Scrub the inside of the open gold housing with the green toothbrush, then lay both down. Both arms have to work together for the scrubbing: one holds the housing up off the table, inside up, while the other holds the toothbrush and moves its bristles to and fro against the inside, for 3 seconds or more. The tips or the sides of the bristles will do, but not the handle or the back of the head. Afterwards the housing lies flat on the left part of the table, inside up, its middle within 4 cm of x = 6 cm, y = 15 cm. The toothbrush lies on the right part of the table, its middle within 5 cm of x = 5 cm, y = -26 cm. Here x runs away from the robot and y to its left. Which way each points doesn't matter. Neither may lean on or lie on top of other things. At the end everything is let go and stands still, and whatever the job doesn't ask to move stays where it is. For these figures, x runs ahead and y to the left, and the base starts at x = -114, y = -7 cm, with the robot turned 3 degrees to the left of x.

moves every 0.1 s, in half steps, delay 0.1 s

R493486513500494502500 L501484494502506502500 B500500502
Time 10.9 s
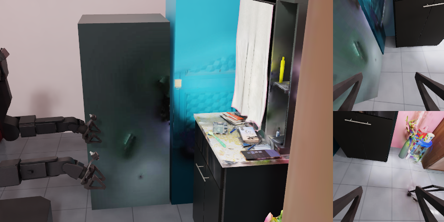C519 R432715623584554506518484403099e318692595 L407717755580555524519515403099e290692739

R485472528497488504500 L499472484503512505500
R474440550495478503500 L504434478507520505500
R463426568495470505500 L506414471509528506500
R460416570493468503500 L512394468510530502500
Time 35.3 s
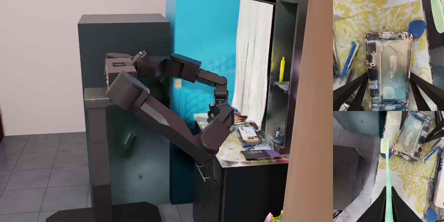C519 R560678683502585553594480529009e538649586 L567689721496596474401498510077e512606757

R518410499511498455491 L509446504501490494490
R518424501510498457491 L510448502499488494490
R520432502510498457491 L507450497499488496490
R520450504510498459491 L504452501501488496490
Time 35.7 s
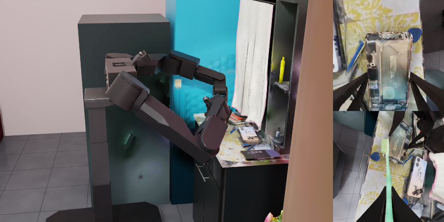C519 R563668685525578557583452529009e538649585 L566684721498597474400498500077e510602760

R516464503510498459491 L504452499499486494490
R514476503509498461491 L502452498499486494490
R506488503507496465491 L500456500501488496490
R510490502507498465491 L503460496501490496490
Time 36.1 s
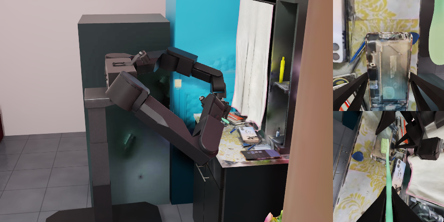C519 R567664688545564562565429526009e537651584 L565680722502597475401499488077e507599763

R507490505507498463491 L503460493499490496490
R506496503505498464491 L503466496499490496490
R504498503505496464491 L504470499499492494490
R506496501505496464491 L505472497499494496490
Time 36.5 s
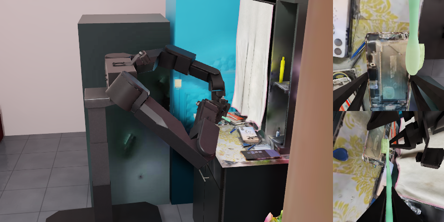C519 R569663692560546565542412523009e535654584 L565678721504597475402499481077e506597765

R506500499504498466491 L505472495499496496490
R506500499505498464491 L511472498499498494490
R504502499503498464491 L509472498
R507506493502498466491 L510472500
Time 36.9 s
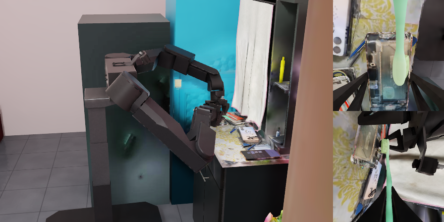C519 R569662694569524568516403519009e533656584 L564678721504597475402499479077e505596765

R509508494502498468491 L513472498
R515514487501502476491 L511480498
R515516487499502485491 L504492499
R515516487498502491491
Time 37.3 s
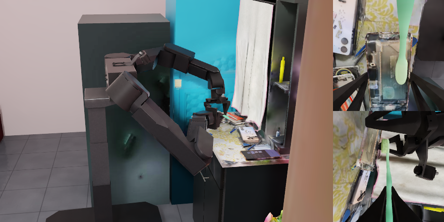C519 R568663695571509570498401515009e532658584 L565675721506597475402501479077e504595766

R515514485
R513516484
R511512486
R513512486
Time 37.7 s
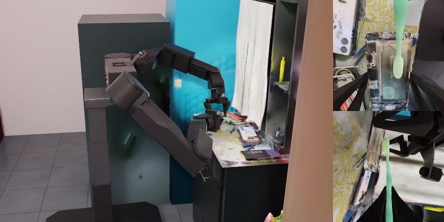C519 R569666695571509570497401516009e531659584 L565675721506597475402501479077e504595766

R513510486
R511510486
R511506486
R511506486
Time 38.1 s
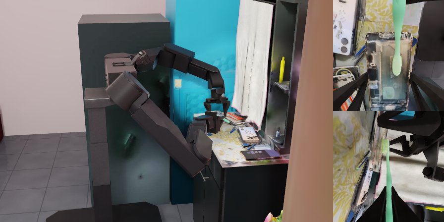C519 R569667695571508570496401515009e531659584 L565675721506597475402501479077e504595766

R511504486
R510504488
R510504488
R508504491
R507504493
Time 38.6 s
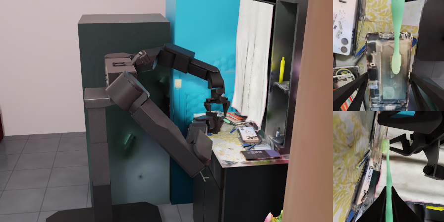C519 R569667694571508570496401515009e531659583 L565675721506597475402501479077e504595766

R507502495
R507502495
R505504495
R505504497
R503502496
R502502498
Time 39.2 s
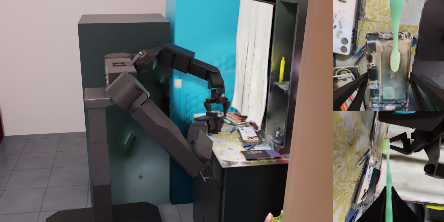C519 R570667694571508570496401516009e531659584 L565675721506597476402501479077e504595766

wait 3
R498504512
R496506524
R492506541
R488510553
R479508557
R477504555 L501498496
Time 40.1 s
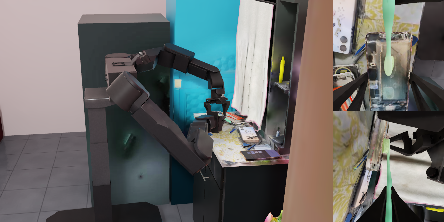C519 R571667699573508568495401516009e532659587 L565675722506597476402501478077e504595766

R483506517 L503498496
R489510484 L503498496
R492508466 L503498496
R496508455
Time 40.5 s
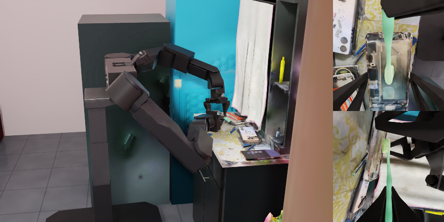C519 R571667698572507569494401516009e532658587 L565675721506597475402501479077e504595766

R497506461
R496506467
R489508504e487516504
R483510537e491524537
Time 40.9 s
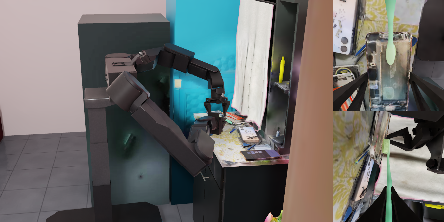C519 R572666691572508569494402517009e532657583 L565675721506597475402501478077e504595766

R475510558503500505491
R469512567503498507491
R470510560503496507491
R472510554501496504491
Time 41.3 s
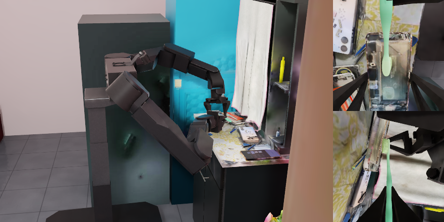C519 R572667699573508568495402517009e532659587 L565675721506597476402501478077e504595766

R481510515
R487512481501496504491
R491510464501496504491
R494510454
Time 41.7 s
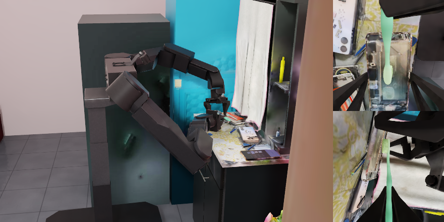C519 R571666697572507569494402517009e532659587 L565675721506597475402501479077e504595766

R493510462
R492508468503498507491
R485510505503498507491
R478510539
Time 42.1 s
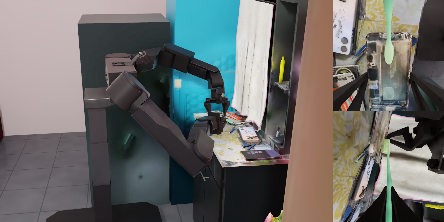C519 R573666691572508569494402518009e531658582 L565675721506597475402501479077e504595766

R473510558
R471510568503498505491
R470508562
R471508556501494504491
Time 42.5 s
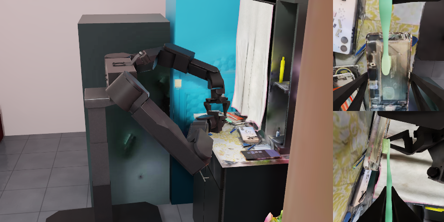C519 R572667698574508567495402517009e532659587 L565675721506597476402501478077e504595766

R479510516501494504491
R487510481
R490508466
R494508456
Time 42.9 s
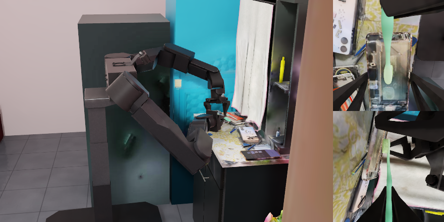C519 R571666697572507569494402517009e532659587 L565675721506597475402501479077e504595766

R495508464
R492506468
R485508503
R478512539
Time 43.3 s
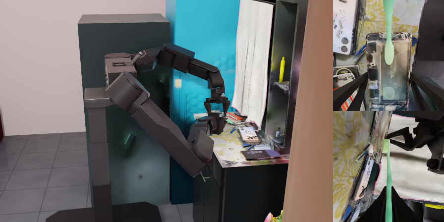C519 R573666691572508569494402518009e531658582 L565675721506597475402501479077e504595766

R474510560503498505491e490530555
R471510568503496505491e490530561
R468510559505498507491
R472508552503498507491
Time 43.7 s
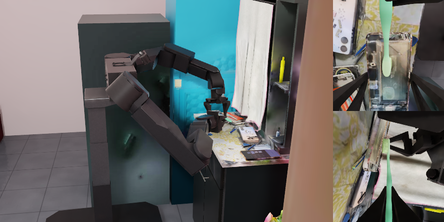C519 R572666699573507568494402517009e531660587 L565675721506597476402501479077e504595766

R479512516503496507491
R488512479503496505491
R493510460
R497510453
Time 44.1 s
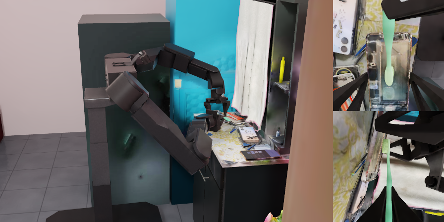C519 R571666698572507569494402516009e531660587 L565675721506597475402501479077e504595766

R497508461
R495506464
R487508502
R478510539
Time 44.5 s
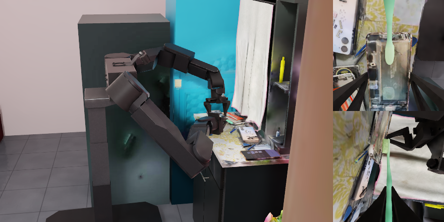C519 R573667691572507569494402517009e530659582 L565675721506597475402501479077e504595766

R474510560503498505491
R471510568501496506491
R470508560501496504491
R473506556
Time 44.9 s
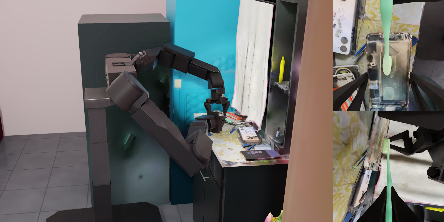C519 R571667698573508567495401517009e530660587 L565675721506597476402501479077e504595766

R482508519
R488510490
R489508482
R493508474
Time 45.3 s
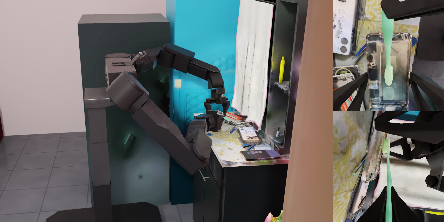C519 R571667699572507569495401516009e530661588 L565675721506597475402501479077e504595766

R492510476
R492510476
R491510482
R490508488
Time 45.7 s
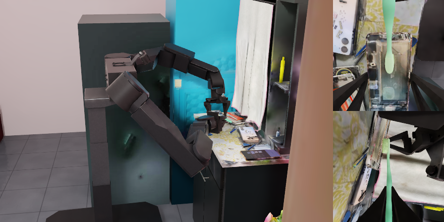C519 R572666694572507569493402517009e530660584 L565675721506597475402501479077e504595766

R490508488501500506491
R493508484503500507492
R493506484
R492506486
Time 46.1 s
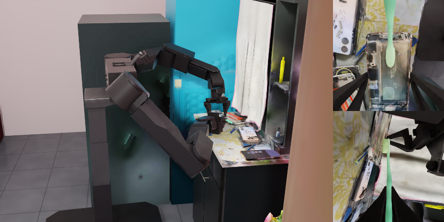C519 R572667692572508569494402517009e530659582 L565675721506597475402501479077e504595766

R489506494
R488506500
R487506502
R487506502
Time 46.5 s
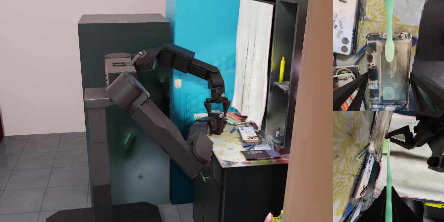C519 R572667691573508568495402517009e530659580 L565675721506597475402501479077e504595766

R487504502
R491502502
R491502502
R493500503
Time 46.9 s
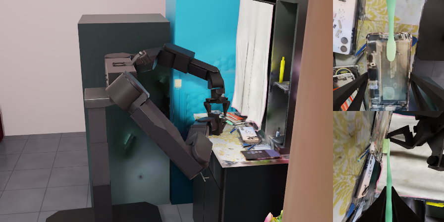C519 R572667690572508569496401516009e529660580 L565675721506597476402501479077e504595766

R493500503
R495500503
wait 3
R498486502499500504492
R500474502499500508491 L500500498
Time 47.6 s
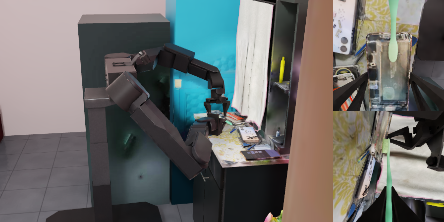C519 R571667690572510569499401516009e529660580 L565675721506597476402501479077e504595766

R502468498499502516491 L499504504
R507464493499506526491 L499506508
R509462485501506529491 L494510519
R512460480503506527491 L491514529
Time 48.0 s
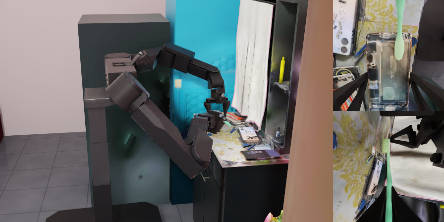C519 R569668688569529567522404519009e529659579 L565675721506597475402501480077e504595766

R516466468503508527491 L487520546
R521472455501508527492 L482526562
R527480444501510525491 L481528570501494504490
R527484442501512525491 L478534571501494504490
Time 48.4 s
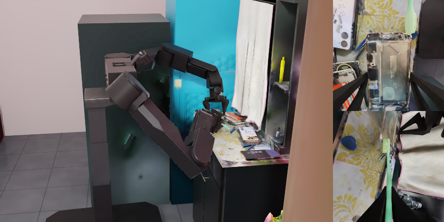C519 R568671681560549564548415521009e528658575 L564675728507596473402502481077e501595769

R525490444503512527491 L476540573503494505490
R525498444503512527491 L472540572503494507490
R526514438500512531491 L473540570503494507490
R528522436498512530491 L475538569503496505490
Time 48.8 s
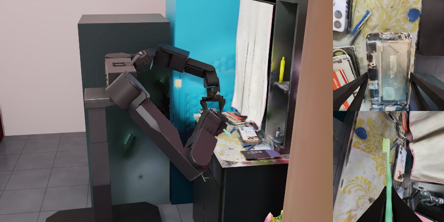C519 R567675670547563562569430519009e527656567 L561678739508596474402503481077e497597772

R530522440498514530492 L474540564503496505490e476530518
R526520446498514530492 L475540558503494507490e479530516
R527506464499510514492 L480534541501494506490
R528502469499510514492 L483532535503496505490
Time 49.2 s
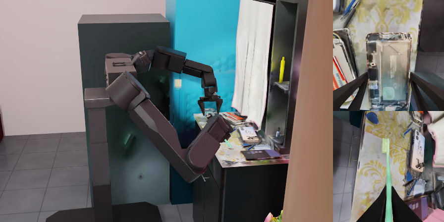C519 R568682661535574558584448517009e525655562 L559681747507596474402502480077e494600774

R522504472500508522492 L482530533
R530500473499510514492 L478532528501496506490
R533494476499512516492e508492501 L479534527503496507490
R525490484500510520492 L481534523503496505490
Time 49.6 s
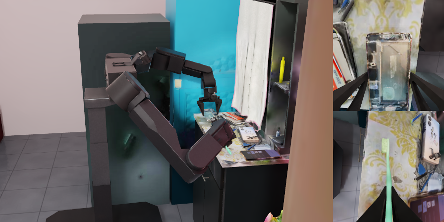C519 R566687656521580556592465516008e524654560 L559683749508596474402503481077e493601775

R532488490499510514492 L482532519503496505490
R529486499501508518492 L480534519503496507490
R529482506501508525492 L483534517503498507490
R531484506497510526492 L482536519505498507490
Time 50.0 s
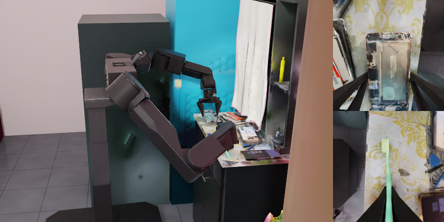C519 R567690652507584554598485511008e526653561 L559685750508596474402503480077e493602775

R526486513497508528492 L483534513503498507490
R521488516499504516492 L484532509503498505490
R524490515499504504492 L486532510503498505490
R516490513 L485528505501500506490
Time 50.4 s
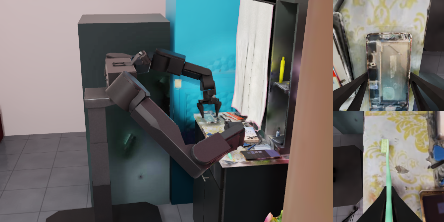C519 R568690652495584553600501507008e529650563 L559686751509596474402503479077e493603775

R514492513 L484528507503500507490
R513490515 L484526511503498505490
R515488515 L484526507503498505490
R515488515 L483524505503500507490
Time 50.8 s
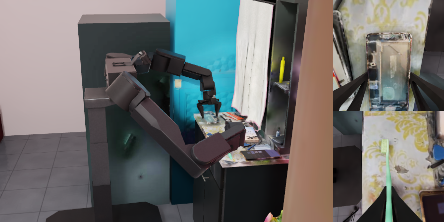C519 R568690652495584554600501507008e529650564 L559687751509596474402503479077e493604775

R515488515 L483524503501502506490
R513488515 L489518506
R513488515 L493510507
R513488515 L497504504
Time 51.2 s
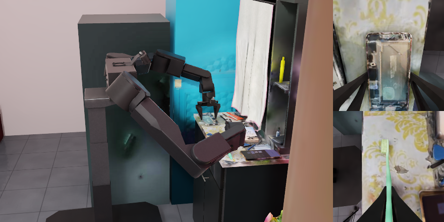C519 R569690652495584554600501507008e529650564 L557689751507596474402501479077e493605775

R510490512
R510492510
R510490510
R509490508
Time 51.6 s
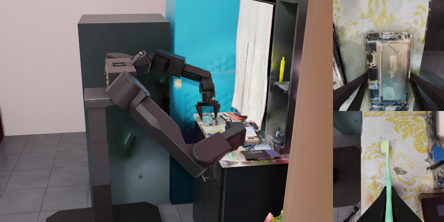C519 R569690653495584553600501507008e530650565 L557689751507596474402501479077e493605775

R505490505
R506490503
R504492503
R504492503
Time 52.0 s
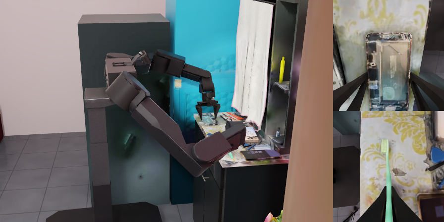C519 R570690654496585553600500507008e530650565 L557690752507596474402501479077e493605775

R502494502
R502496502
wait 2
R500498500500500500514 L500500502500500500514
R500498500500500500505 L500498500500500500505
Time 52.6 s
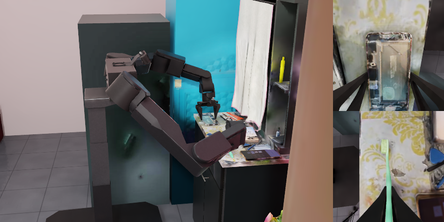C519 R570689654496585553600500507010e530650565 L557690752507596474402501479077e493605775

R500498500500500500511 L500498502502500500512
R500496500500500500505 L500496500500500500507
R500492500500500500515 L500490498500500500508
R500488500502500500512 L500486498
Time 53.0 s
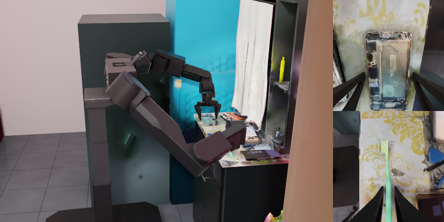C519 R570689654497585552600500507025e531649565 L557690752506597475402501479091e493604775

R501464496502500500506 L503460494
R499442494 L505434493
R506426477 L512416490
R509428455 L508418481
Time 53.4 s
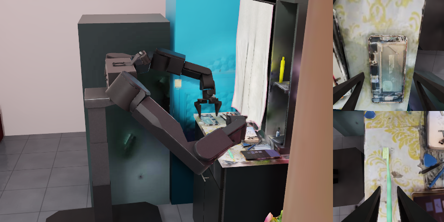C519 R569680655494584554600501509030e532646564 L557681751506597475403500477092e493601775

R513462454e502458460 L501452484
R509486473e501474476 L498478491
R496504487 L494494497
R492508490 L496492497
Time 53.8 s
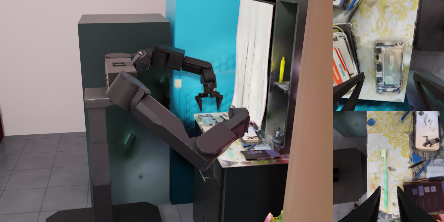C519 R572674651497584554600499507030e533641561 L558676749506597475402500478092e492597775

R494506489 L498492500
R494506489 L498492500
R496506489 L498492500
R500504492 L500492498
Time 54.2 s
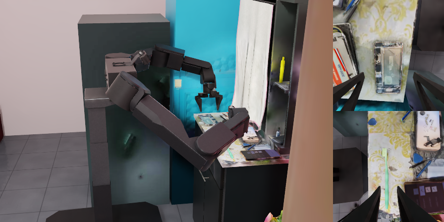C519 R572674650497584554600499507030e533641560 L557676749506597475402500479092e492597776

R498504498 L502494500
R498504498
hold
hold
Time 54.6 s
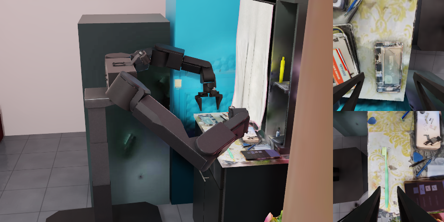C519 R572674649497584554600499507030e533641560 L557675749506597475402501479092e492596776

hold
hold
hold
hold
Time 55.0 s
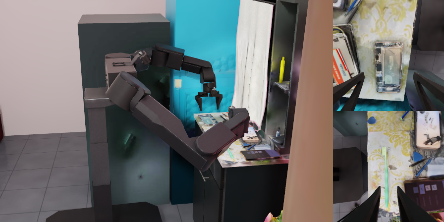C519 R572674649497584554600499507030e533641560 L557675749506597475402501479092e492596776

hold
hold
hold
hold
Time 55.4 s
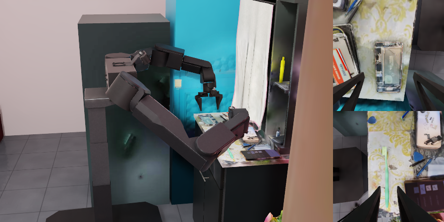C519 R571674649497584553600499507030e533641560 L557675749506597475402501479092e492596776

hold
hold
hold
hold
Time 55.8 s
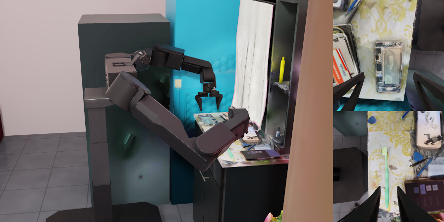C519 R571674649497584553600499507030e533641560 L557675749506597475402501479092e492596776

done
